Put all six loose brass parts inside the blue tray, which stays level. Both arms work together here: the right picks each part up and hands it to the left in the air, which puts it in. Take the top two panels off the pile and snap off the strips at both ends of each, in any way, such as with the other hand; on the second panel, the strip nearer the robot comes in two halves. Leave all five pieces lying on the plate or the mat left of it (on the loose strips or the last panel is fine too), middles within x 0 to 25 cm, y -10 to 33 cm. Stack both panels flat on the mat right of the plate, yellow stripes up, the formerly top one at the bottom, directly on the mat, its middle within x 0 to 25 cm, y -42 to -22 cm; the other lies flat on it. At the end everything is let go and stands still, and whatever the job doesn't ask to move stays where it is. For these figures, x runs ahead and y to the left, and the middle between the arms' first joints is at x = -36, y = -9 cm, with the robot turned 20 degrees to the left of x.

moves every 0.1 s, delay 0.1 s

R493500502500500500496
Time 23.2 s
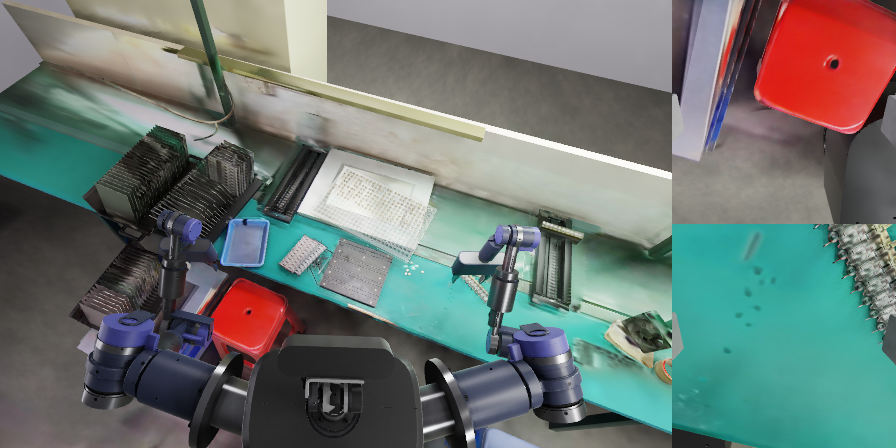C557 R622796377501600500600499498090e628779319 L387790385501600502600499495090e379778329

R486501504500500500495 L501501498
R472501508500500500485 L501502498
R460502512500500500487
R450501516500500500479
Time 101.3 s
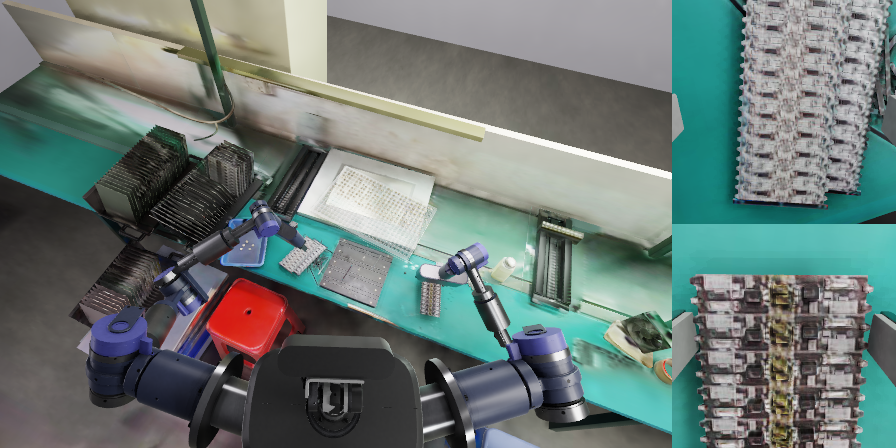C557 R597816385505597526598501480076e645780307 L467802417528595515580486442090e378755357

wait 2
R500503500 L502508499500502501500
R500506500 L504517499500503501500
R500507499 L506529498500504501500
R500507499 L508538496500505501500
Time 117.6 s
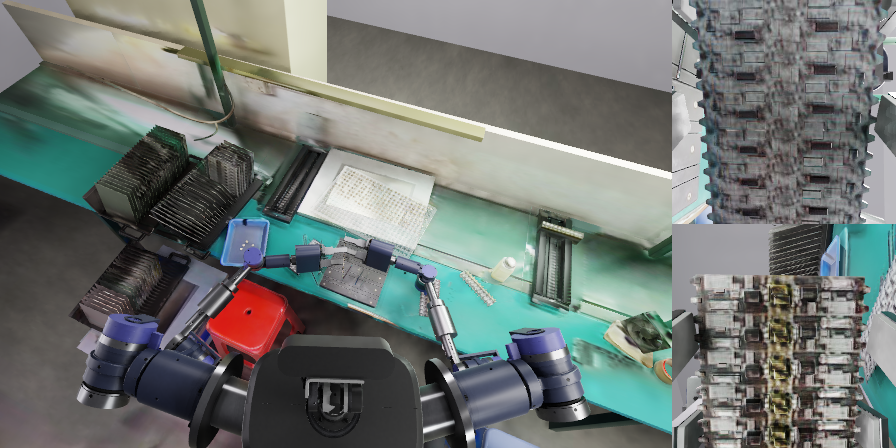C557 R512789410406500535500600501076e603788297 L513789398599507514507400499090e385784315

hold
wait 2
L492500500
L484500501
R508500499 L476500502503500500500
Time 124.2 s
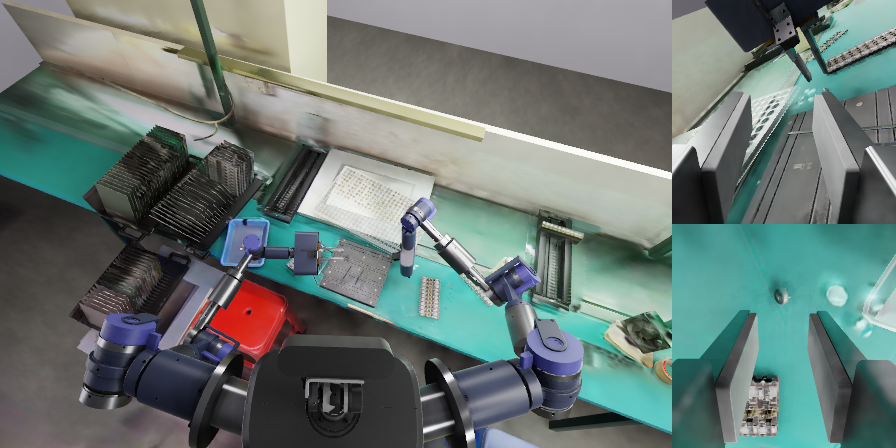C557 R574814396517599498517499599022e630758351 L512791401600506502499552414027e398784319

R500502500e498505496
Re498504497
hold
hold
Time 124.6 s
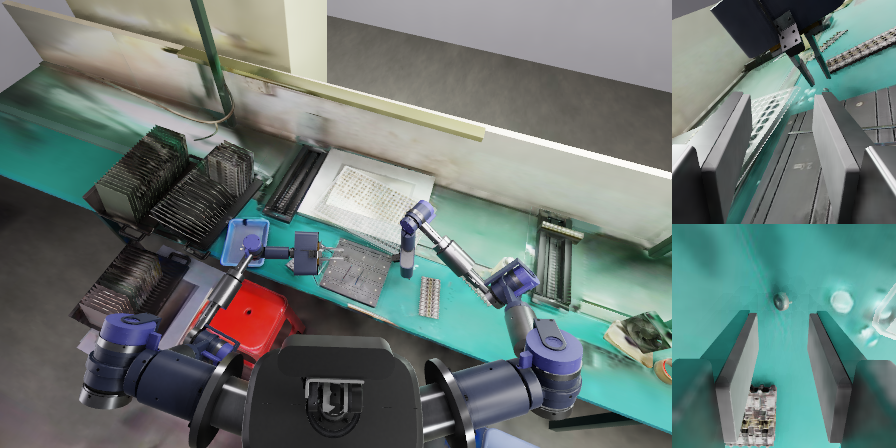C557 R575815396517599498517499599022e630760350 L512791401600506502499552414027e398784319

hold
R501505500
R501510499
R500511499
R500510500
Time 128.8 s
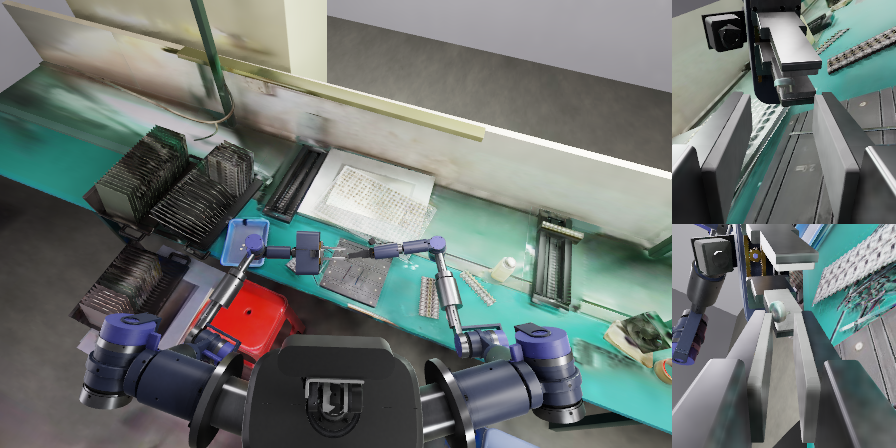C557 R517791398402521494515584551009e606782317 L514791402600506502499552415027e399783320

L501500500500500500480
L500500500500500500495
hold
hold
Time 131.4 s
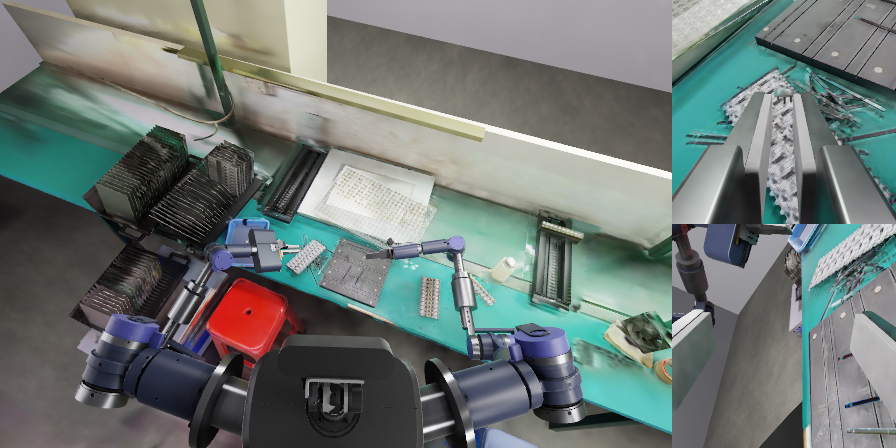C557 R533789397402521494515584552061e615783316 L466797408576556533530514406009e372784309

L434506509482480519500
L435506508482479519500
L435505508482479519500
L440505508483482517500
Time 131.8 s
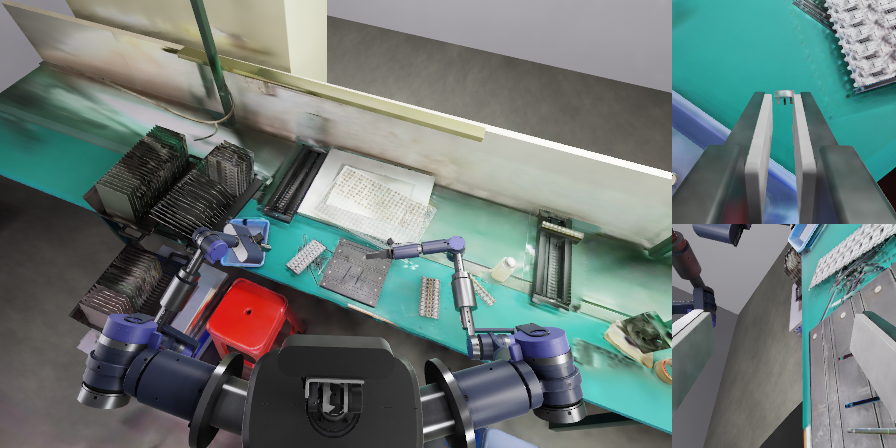C557 R533789397402521494515584552061e615783316 L437801412544584532557501418009e368779320

L445507507484483516500
L463512505489488511500e505492518
L478517503494494506500e504499505
L490525501497497503500
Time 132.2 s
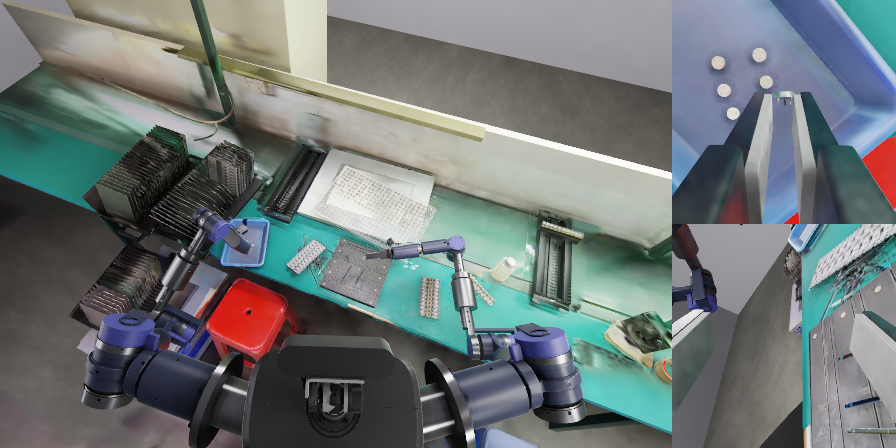C557 R533789397402521494515584552061e615783316 L416806416518596521574501433009e368774332

L497532500
L500526499
L500518499
L500509500500500500515
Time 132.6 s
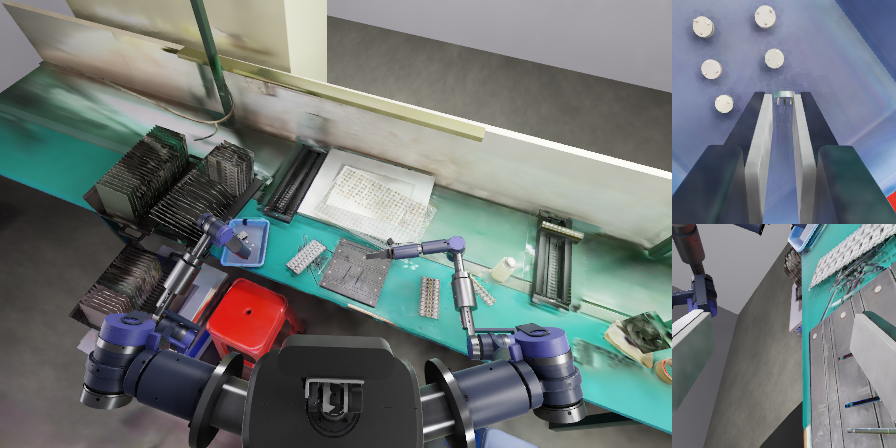C557 R533789397402521494515584552061e615783316 L415817415517597519575500434009e368776329

L500503500500500500515
L500500500500500500505
hold
hold
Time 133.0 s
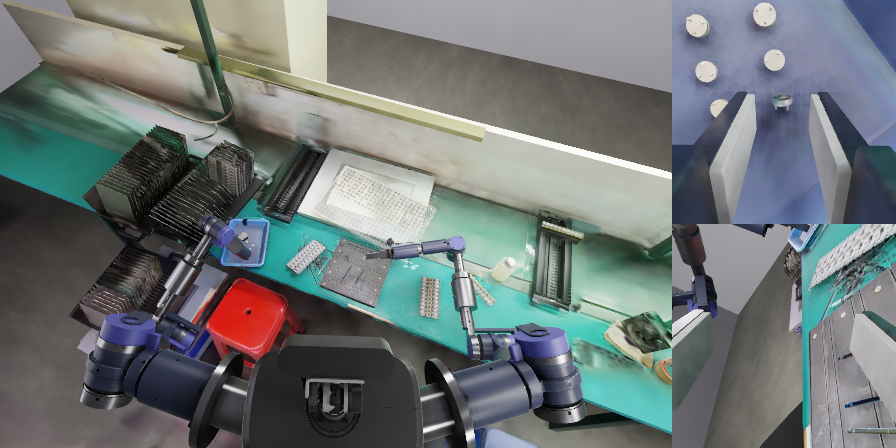C557 R533789397402521494515584552061e615783316 L415817416517597520575500434024e368776328

hold
L500495500
L500489500
L500478500500500500513
L500469500500500500513
L500466501501500500513
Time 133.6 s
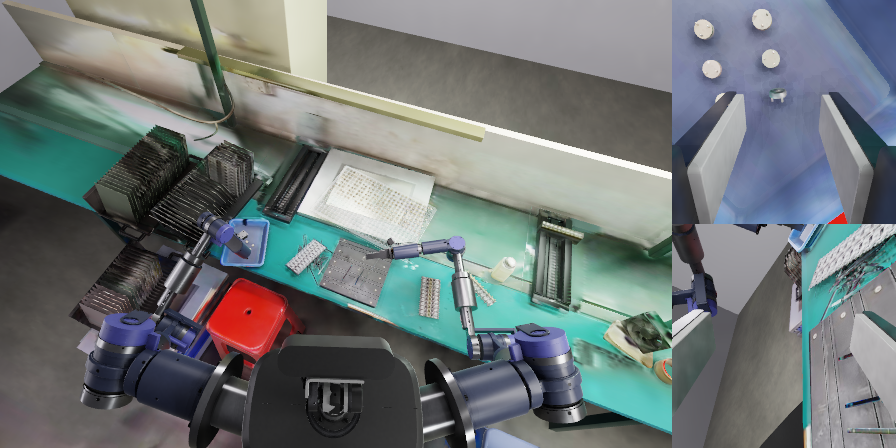C557 R533789397402521494515584552061e615783316 L416810415517597519574500433037e369775331

L500466501501500500510
L500475501500500500506
L500484501
L500492501
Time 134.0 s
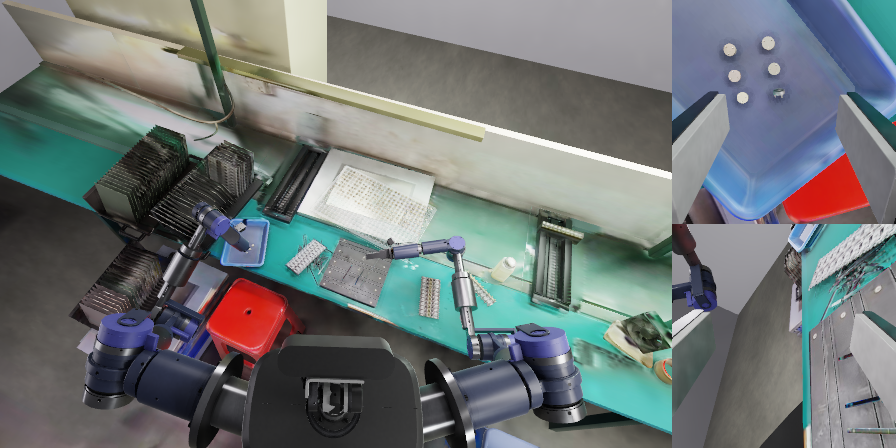C557 R533789397402521494515584552061e615783316 L416799415516597519574501433049e370772336

hold
hold
hold
hold
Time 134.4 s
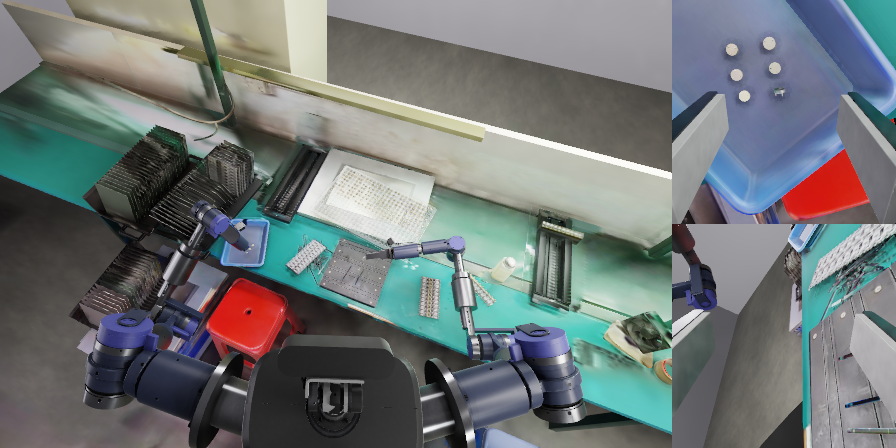C557 R533789397402521494515584552061e615783316 L416799415516597519574501433049e370772337

hold
hold
hold
hold
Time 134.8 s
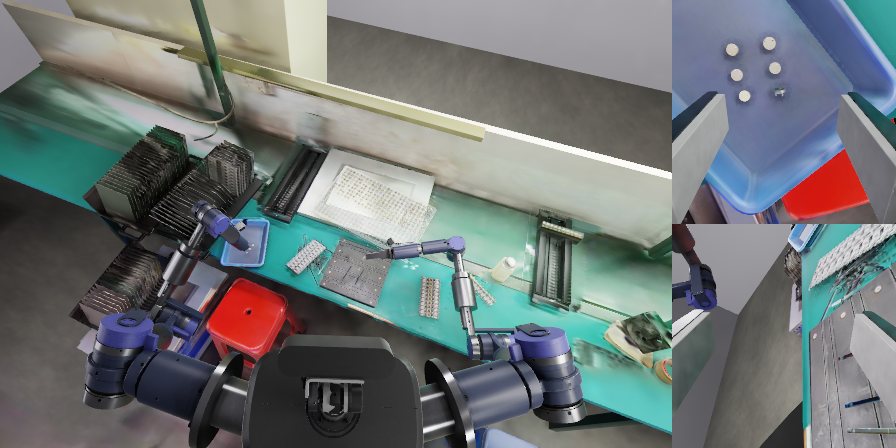C557 R533789397402521494515584552061e615783316 L416799415516597519574501433049e370772337

hold
hold
hold
hold
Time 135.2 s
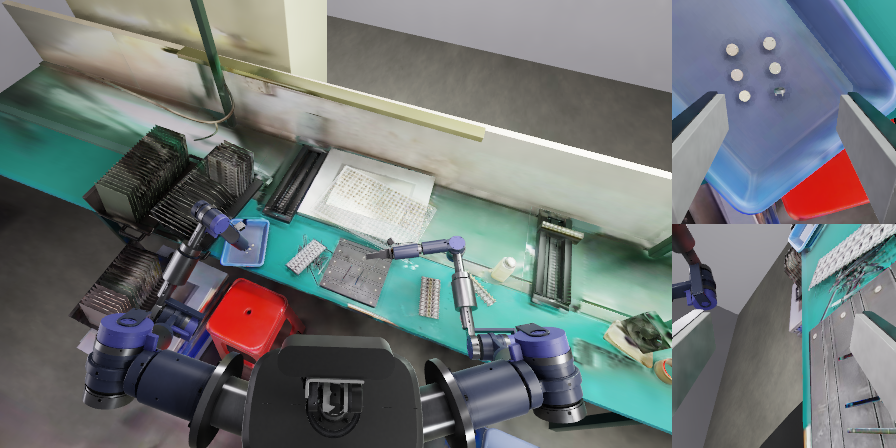C557 R533789397402521494515584552061e615783316 L416799415516597519574501433049e370772337

hold
hold
hold
hold
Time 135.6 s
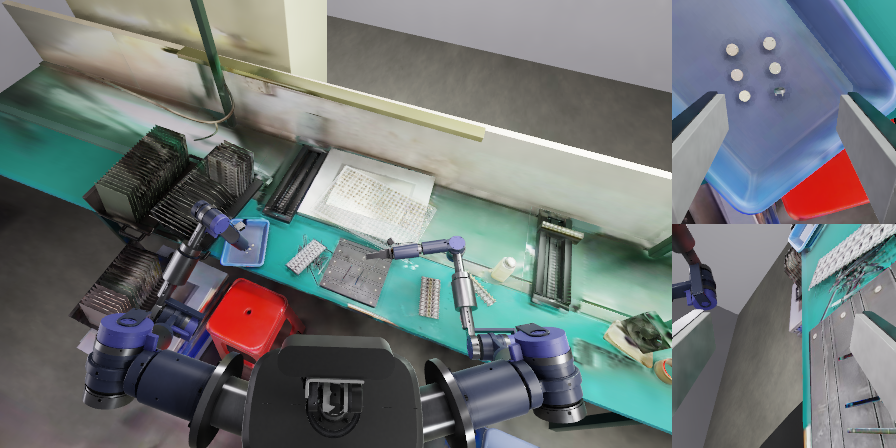C557 R533789397402521494515584552061e615783316 L416799415516597519574501433049e370772337

done
